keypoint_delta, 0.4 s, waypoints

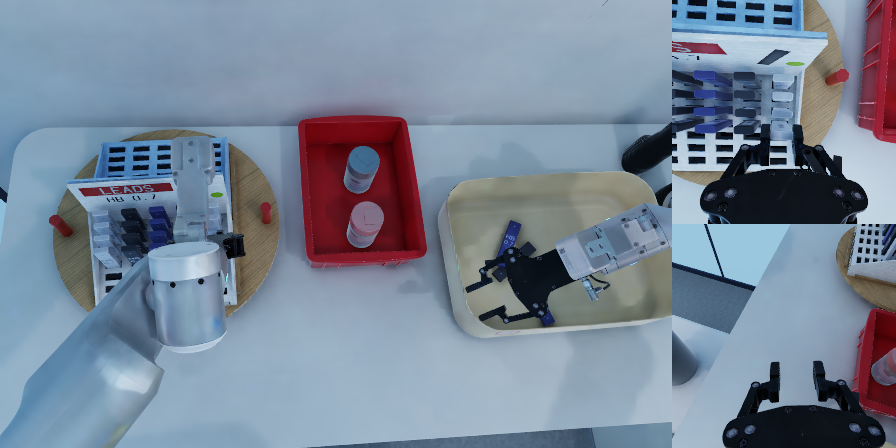R 254 675 165, -78 55 -29, -39 -8 92, 31. L -96 704 243, -6 86 51, 99 0 13, 19. Camera 868, 9 93 36, 100 -10 0

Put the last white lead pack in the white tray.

R500500500 L500512499489501499513501502
